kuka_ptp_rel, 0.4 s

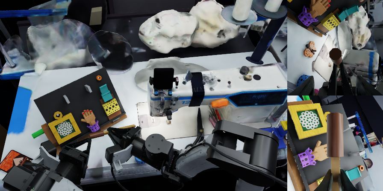R joints 59 104 32 68 9 -66, 255 168 142, 64 77 -7, 35 -20 92, 9. L joints 60 49 37 -69 64 -4, 193 240 181, 81 -39 -43, 33 -29 90, 47. Camera -95 109 820, 58 -7 -81, -13 -99 0

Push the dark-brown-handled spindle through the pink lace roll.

R: GRIP(0.0)
L: PTP_REL {A1 -3.54, A2 -3.57, A3 -2.14, A4 6.93, A5 -1.03, A6 -9.75}
L: GRIP(47.3)
